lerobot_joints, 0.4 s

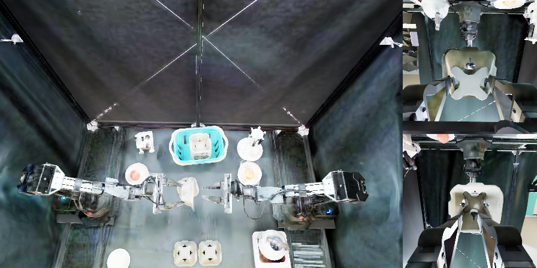R joints -3 -15 52 -1 -36 0, 9 -34 258, 2 100 -4, -100 2 -2, 23. L joints 0 -17 57 -2 -40 0, 1 57 253, 1 -100 0, 100 1 -2, 55. Camera -223 -3 1254, 44 -1 -90, 2 -100 2
{"right_j1.pos": -2.9, "right_j2.pos": -15.1, "right_j3.pos": 52.1, "right_j4.pos": -1.2, "right_j5.pos": -35.9, "right_j6.pos": 0.1, "right_grip.pos": 39, "left_j1.pos": -0.3, "left_j2.pos": -17.1, "left_j3.pos": 57.4, "left_j4.pos": -2.1, "left_j5.pos": -40.5, "left_j6.pos": 0.1, "left_grip.pos": 91}

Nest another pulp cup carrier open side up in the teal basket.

{"right_j1.pos": -1.2, "right_j2.pos": -2.5, "right_j3.pos": 41.6, "right_j4.pos": -0.1, "right_j5.pos": -38.5, "right_j6.pos": 0.7, "right_grip.pos": 37, "left_j1.pos": -0.6, "left_j2.pos": -15.8, "left_j3.pos": 58.5, "left_j4.pos": -2.0, "left_j5.pos": -43.3, "left_j6.pos": 0.3, "left_grip.pos": 35}
